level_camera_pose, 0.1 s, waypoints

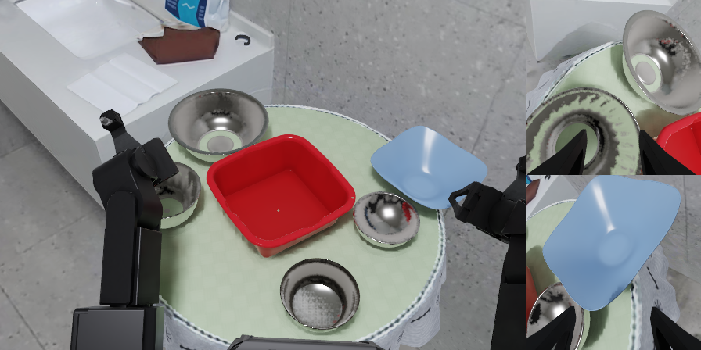R 367 670 549, -22 60 77, 88 46 -12, 61. L -180 646 617, 10 65 76, 86 -44 27, 43. Camera 769, 1 74 68, 100 -1 0
R592667387478560577588546488061 L455661404510565576586456527043

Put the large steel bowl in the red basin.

R599668393471564571581556482052 L456662416511565575586455526038
